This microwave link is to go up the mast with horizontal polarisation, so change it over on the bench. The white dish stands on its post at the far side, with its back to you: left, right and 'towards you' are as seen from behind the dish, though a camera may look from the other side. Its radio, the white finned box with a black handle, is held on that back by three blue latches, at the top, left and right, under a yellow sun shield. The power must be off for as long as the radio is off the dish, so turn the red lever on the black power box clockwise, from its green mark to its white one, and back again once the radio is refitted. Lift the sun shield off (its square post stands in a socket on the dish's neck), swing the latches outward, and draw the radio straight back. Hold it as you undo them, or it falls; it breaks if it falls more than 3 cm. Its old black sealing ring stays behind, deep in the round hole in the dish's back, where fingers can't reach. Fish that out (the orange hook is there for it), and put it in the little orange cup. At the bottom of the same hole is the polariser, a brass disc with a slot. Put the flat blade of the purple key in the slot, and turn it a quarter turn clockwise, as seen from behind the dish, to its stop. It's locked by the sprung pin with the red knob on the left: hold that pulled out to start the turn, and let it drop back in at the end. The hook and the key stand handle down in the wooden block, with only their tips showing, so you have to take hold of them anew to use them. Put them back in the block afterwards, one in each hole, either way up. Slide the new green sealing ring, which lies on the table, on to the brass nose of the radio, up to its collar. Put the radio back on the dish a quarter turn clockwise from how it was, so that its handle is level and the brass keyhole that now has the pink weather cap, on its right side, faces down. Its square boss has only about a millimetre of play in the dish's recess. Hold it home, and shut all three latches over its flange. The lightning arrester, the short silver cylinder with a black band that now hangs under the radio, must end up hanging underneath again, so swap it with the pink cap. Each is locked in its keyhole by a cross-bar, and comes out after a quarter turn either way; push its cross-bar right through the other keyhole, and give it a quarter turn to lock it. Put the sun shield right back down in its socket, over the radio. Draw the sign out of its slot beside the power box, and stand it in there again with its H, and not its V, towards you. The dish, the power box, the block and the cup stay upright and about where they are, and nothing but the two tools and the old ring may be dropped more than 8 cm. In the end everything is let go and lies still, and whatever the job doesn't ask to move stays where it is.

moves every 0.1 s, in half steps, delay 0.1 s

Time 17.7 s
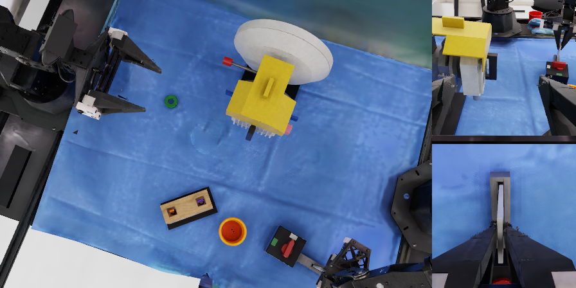C578 R554711223500600500448499415003 L469655304594510469469499405069

R498516501
R501518502
R500512500
R501508502
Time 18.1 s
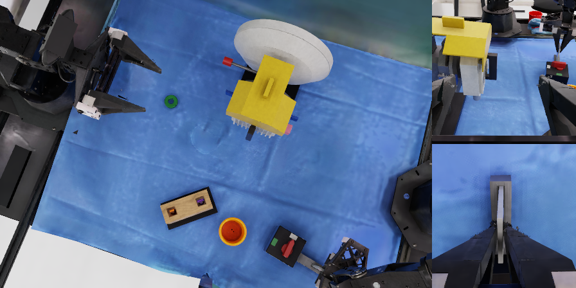C578 R554714223500600500448499415003 L469655304594510469469499405069

hold
hold
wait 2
R500500500500500500540
R500498500501498502540
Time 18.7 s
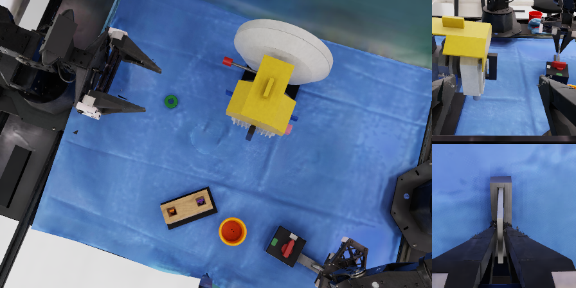C578 R554714223500600500448499415013 L469655304594510469469499405069

R500500500501500502540
R500498500500500500525
R502498499500500500512
hold
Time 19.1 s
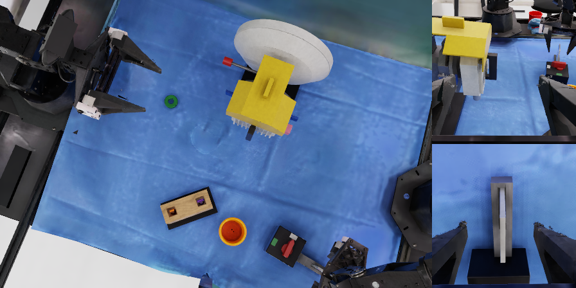C578 R554715223500600500448500414057 L469655304594510469469499405069

hold
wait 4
R500466500
R498430501
R493406531495536506500
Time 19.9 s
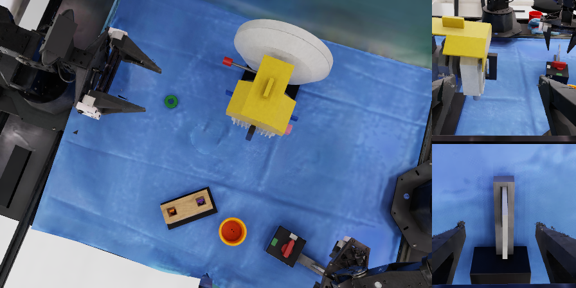C578 R555711224500600500448500414058 L469655304594510469469499405069

R487400560493570513500
R484404589490594516500
R482406598487602519500
R483408600487606519500
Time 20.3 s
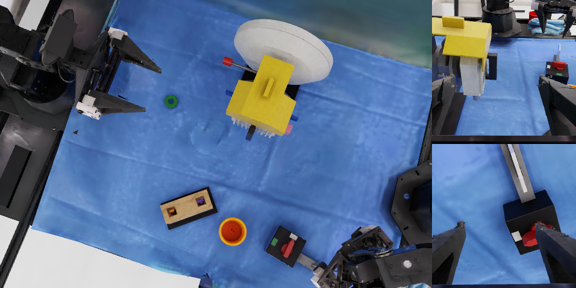C578 R554693236490600498413491451058 L469655304594510469469499405069

R480408598485606519500
R478410599484606517500
R477412601484608517500
R468418606483608514500
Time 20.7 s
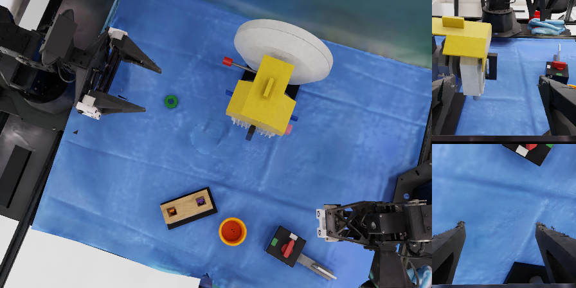C578 R552678253479598500404479519058 L469655304594510469469499405069

R459422609483608512500
R445434613481606508500
R436444616483606505500
R426454619482604503500
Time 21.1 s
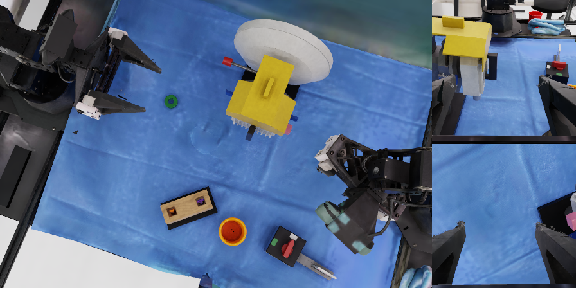C578 R544666272476597506440480577058 L469655304594510469469499405069

R420460619482600503500
R418464620483596507500
R418464620484594509500
R420462619485592513500
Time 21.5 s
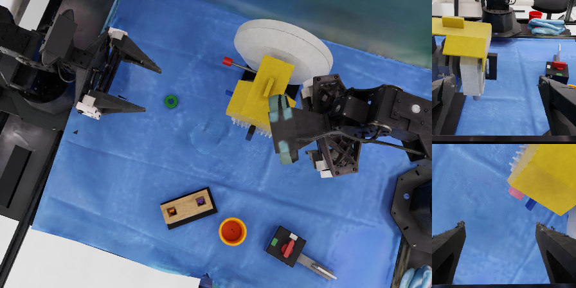C578 R531660292479597510498490599058 L469655304594510469469499405069

R420462621486590515500
R448474581493556513500
R476482543500524506500
R490486514501504504500
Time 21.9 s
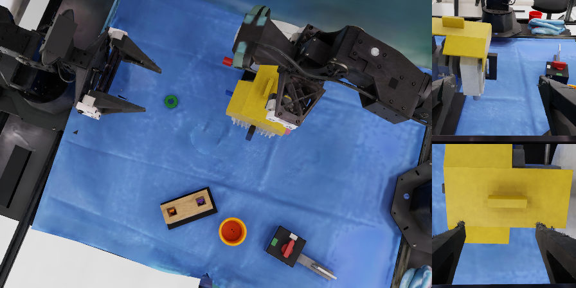C578 R522657307479597513537496593058 L469655304594510469469499405069

R492490507
R492490502
R493490504
R495492504
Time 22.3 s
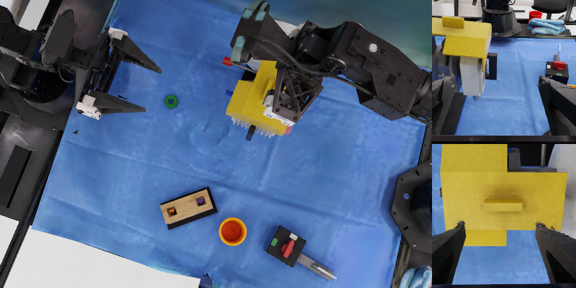C578 R521656307478597513537496593058 L469655304594510469469499405069

R497496503
hold
hold
hold
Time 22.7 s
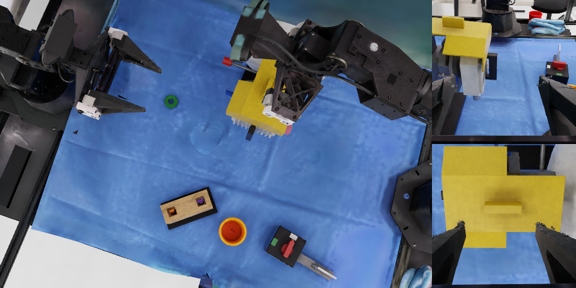C578 R521655307478597513537496593058 L469655304594510469469499405069

hold
R495514504
R494524506
R494532508502502499500
R497534505
R499530504
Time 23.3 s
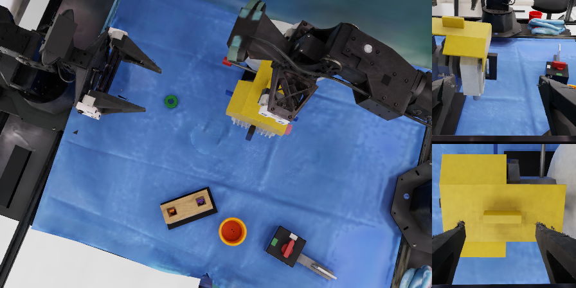C578 R519658309476596514537495593058 L469655304594510469469499405069

R501520502
R501522502
R501522502
R501526502
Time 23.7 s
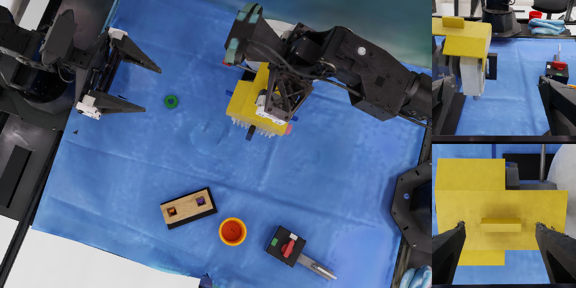C578 R518660309476596514537495593058 L469655304594510469469499405069

R503524501
R504520501
R504516501
R504512501
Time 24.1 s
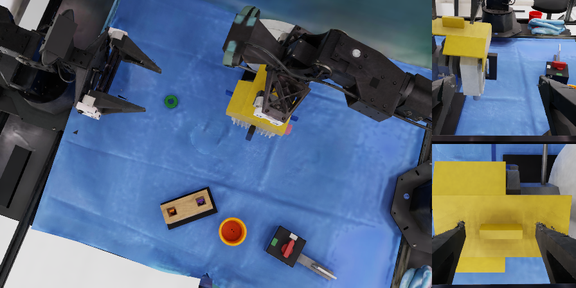C578 R518663309476596514537495593058 L469655304594510469469499405069

R504510499
R506510500
R506508500
R504506499
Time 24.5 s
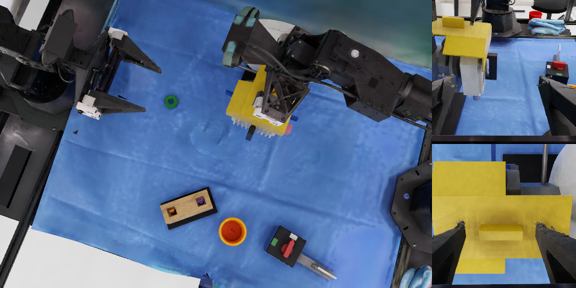C578 R518663309477596514537495593058 L469655304594510469469499405069

hold
hold
hold
hold
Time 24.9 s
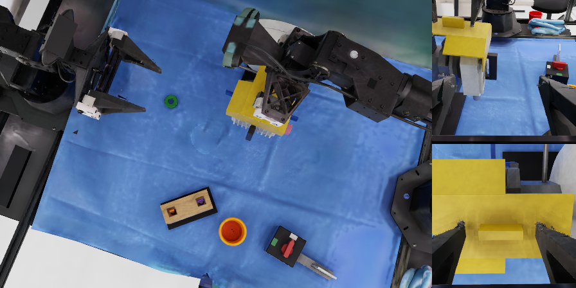C578 R518664309477596514538495593058 L469655304594510469469499405069

hold
R500500500500500500460
R500498500500500500460
R500498500500500500460
R500500500500500500466
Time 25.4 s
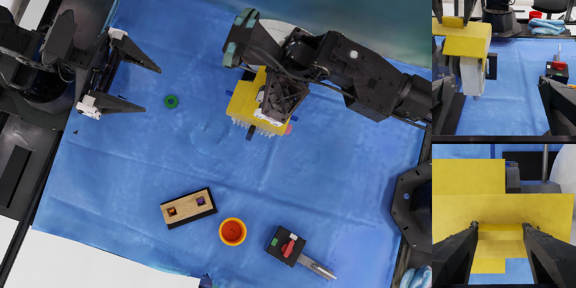C578 R518664309478596514538495593035 L469655304594510469469499405069

R500498500500500500466
R501500502500500500466
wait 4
R500486500
R500474500
R499464503
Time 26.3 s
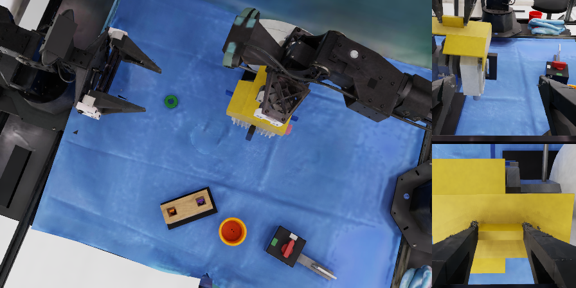C578 R519663309478596514538495593036 L469655304594510469469499405069

R498462501
R499452503
R498440501
R525458473501496502490
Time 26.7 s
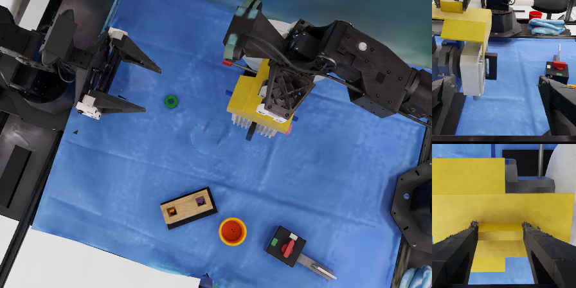C578 R519655309478597514538495593036 L469655304594510469469499405069

R552476444503494503490
R577498417504490507490
R587514402507486510490
R595540414505490511490
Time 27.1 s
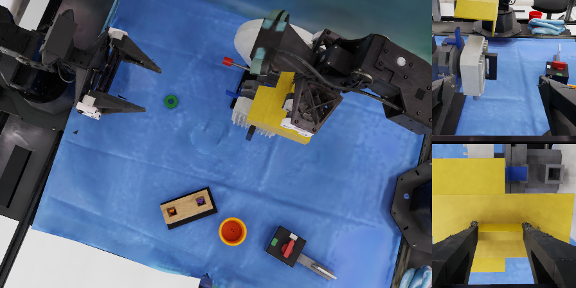C578 R531654298475596515534495594036 L469655304594510469469499405069

R600562431505494509490
R599586469504506505490
R593600496501512504490
R586612519500520500490
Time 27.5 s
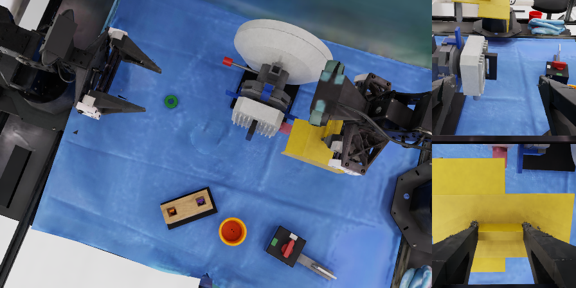C578 R548666290471594517535494594036 L469655304594510469469499405069

R586614534499526498490
R583616539497530497490
R583616537497530497490
R585618538494534494490
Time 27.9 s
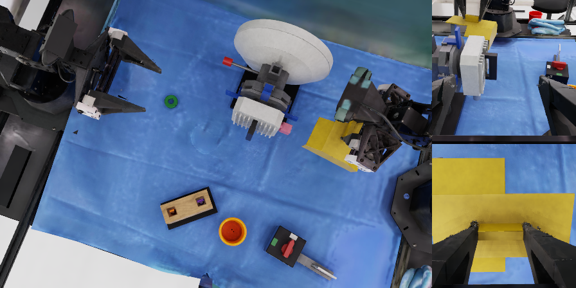C578 R564686296475594521550494586036 L469655304594510469469499405069

R585618536494534494490
R570612530494530494490
R556606525494524494490
R533582511494514494490
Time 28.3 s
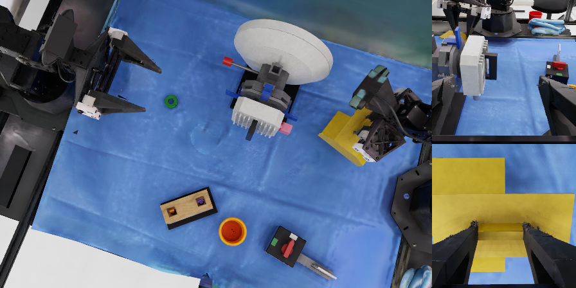C578 R576704302481595523565495575036 L469655304594510469469499405069

R515562502494506495490
R503536497
R503520497
R505514496
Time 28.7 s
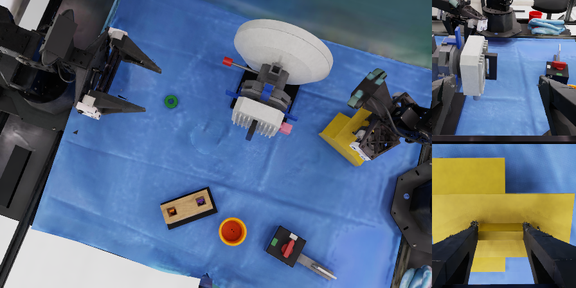C578 R578710302482596522567495574036 L469655304594510469469499405069

R505512494
R505512494
R505512496
R503510497
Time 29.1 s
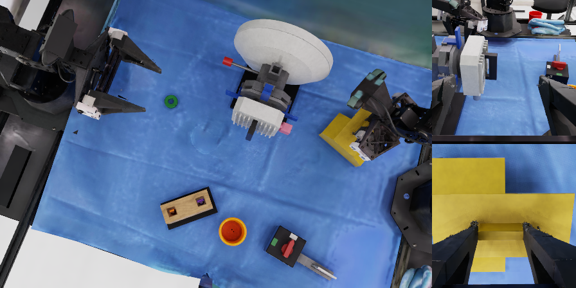C578 R578710302483596522567495574036 L469655304594510469469499405069

R501506497
R501504497
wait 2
R498500501500498500514
R500500500500500500511
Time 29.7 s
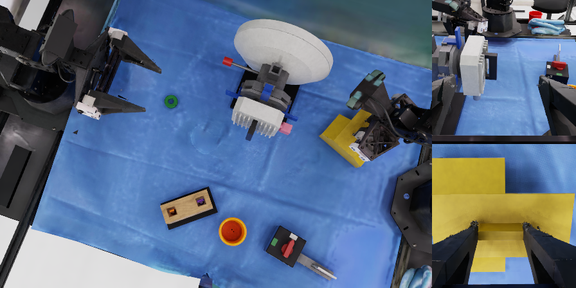C578 R578711302483596521567496574036 L469655304594510469469499405069

R500500500500500500509
hold
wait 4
R503464491501498497500
R509430482503496497500
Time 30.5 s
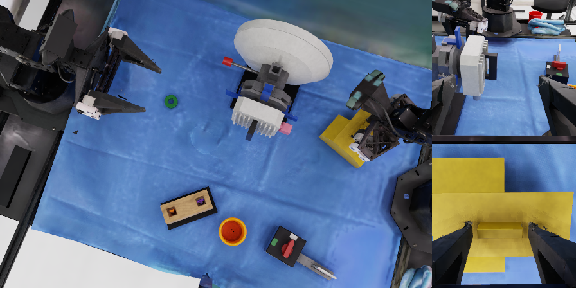C578 R579710301484597521567495574045 L469655304594510469469499405069

R476418478519474479500
R440422477535452464500
R418432471549440455500
R415436476560444458500
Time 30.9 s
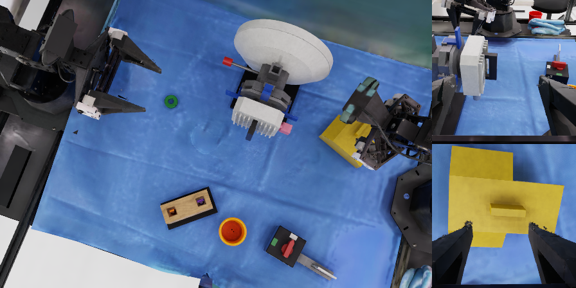C578 R575699298494595531552477582045 L469655304594510469469499405069

R419442481566454465500
R419446483569460472500
R420452485571464478500
R419458483572466484500
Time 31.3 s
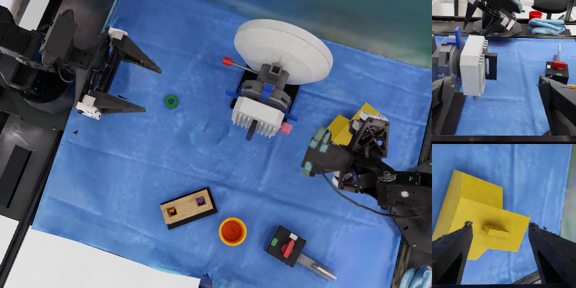C578 R560691294501574567516433573045 L469655304594510469469499405069

R421468483574468489500
R421472481573470492500
R420478479572470496500
R420480479572468503500
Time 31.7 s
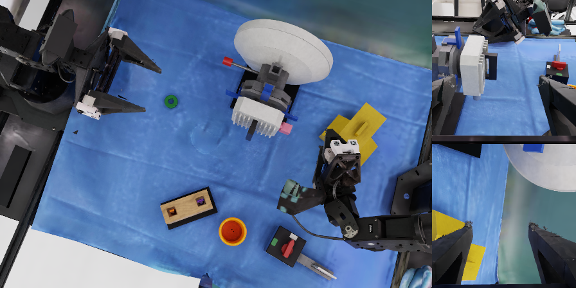C578 R549688291493544589500410544045 L469655304594510469469499405069

R419482475570466510500
R418484473567462513500
R445484479543474512500
R471482486521486508500
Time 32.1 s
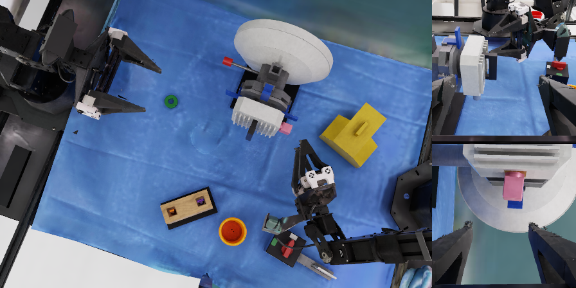C578 R536688288473507596497400507045 L469655304594510469469499405069

R487482493507496508500
R492484494504498507500
R494484495502498508500
R494484495502498508500
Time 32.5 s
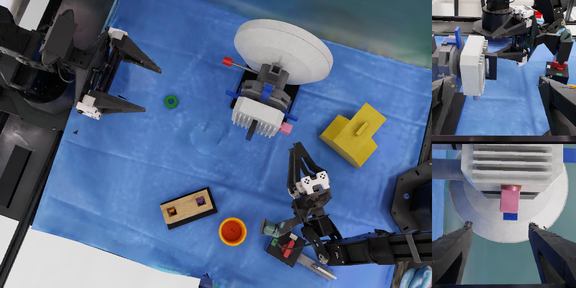C578 R534687287470502595497400501045 L469655304594510469469499405069

R496486495502498506500
R497490497
R499492496
R500494500
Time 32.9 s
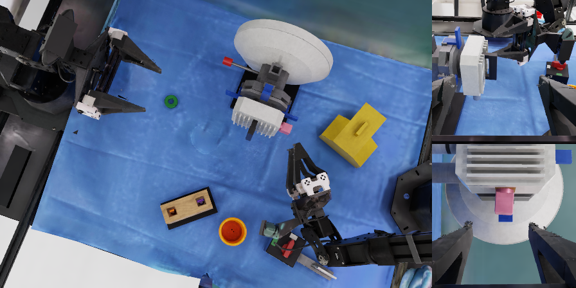C578 R534686287469501595499400500045 L469655304594510469469499405069

hold
hold
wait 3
R494500514
R490500528
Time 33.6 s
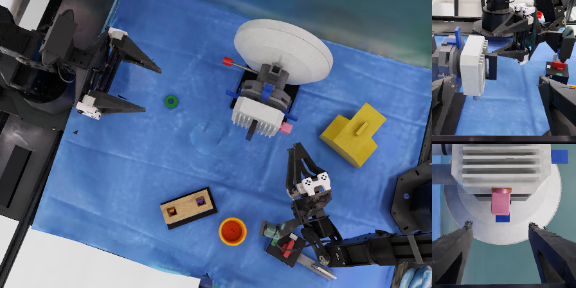C578 R533686287468500595500400500045 L469655304594510469469499405069

R490500536
R492500536
R495500531
R495502525
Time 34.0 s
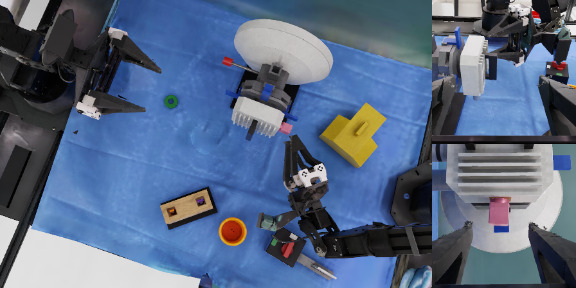C578 R532685292468500595500400500045 L469655304594510469469499405069

R494502523
R496502522
R497502524
R498504521
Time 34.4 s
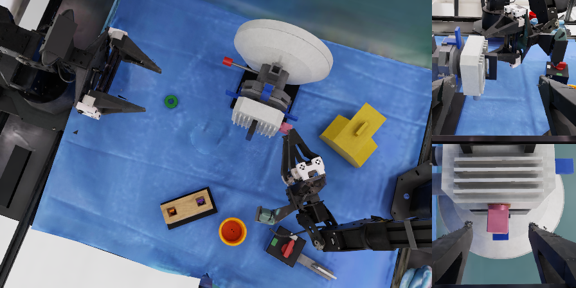C578 R531685294468500595500400500045 L469655304594510469469499405069

R498502515
R498504507
R500504506
R500504508
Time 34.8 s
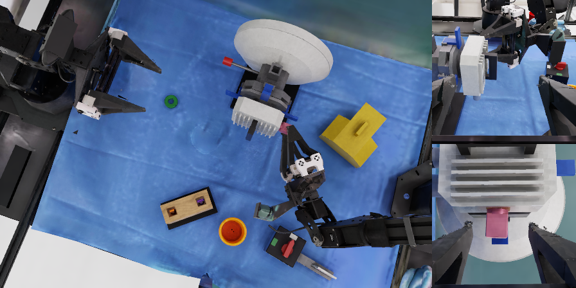C578 R531685295468500595501400500045 L469655304594510469469499405069

R500504506
R502504506
R501506504
R501504502
hold
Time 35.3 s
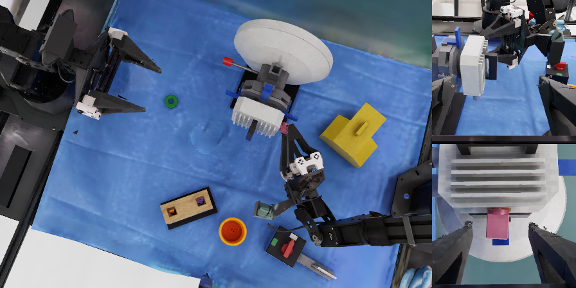C578 R531685296469501595500400501045 L469655304594510469469499405069

hold
hold
R500500500500500500460
R500502500499500498460
R500500500500500500469
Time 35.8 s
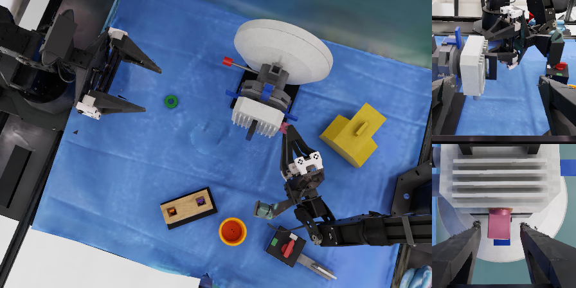C578 R531686296469501595500400501017 L469655304594510469469499405069

R500498500500500500484
R500498500502500499484
R502498499502500499484
R501498502485500507490
R500500500470500511490
R499498498459500517490
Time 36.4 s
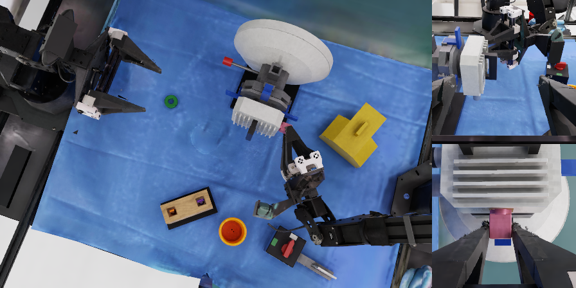C578 R531686296469507595502400508017 L469655304594510469469499405069

R499500498455500518490
R499498498455500518490
R499498498455500518490
R499498498455498518490
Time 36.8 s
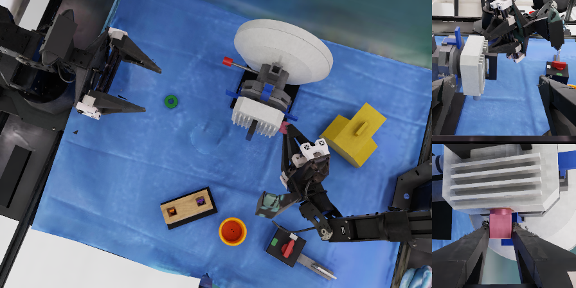C578 R531686296467528590513407533017 L469655304594510469469499405069

R499500496455498518490
R497498499455500518490
R499498498455500518490
R497498497456498520490
